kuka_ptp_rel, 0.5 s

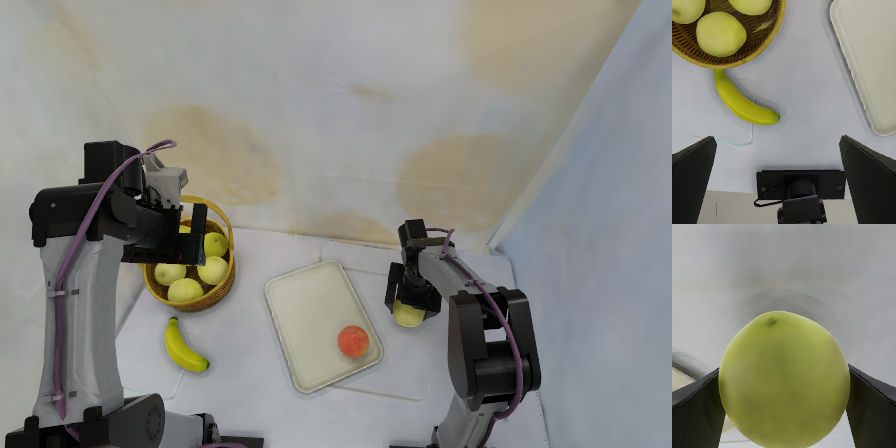R joints 9 105 70 -48 4 20, 315 -181 45, 13 -4 -99, -20 -98 2, 73. L joints 11 84 110 -87 6 10, 272 273 319, 49 0 -87, -1 -100 0, 87. Camera -60 -34 850, 62 4 -78, 5 -100 -1

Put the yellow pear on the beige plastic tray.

R: PTP_REL {A1 13.05, A2 8.78, A3 16.57, A4 -9.59, A5 1.66, A6 12.37}
R: GRIP(32.5)
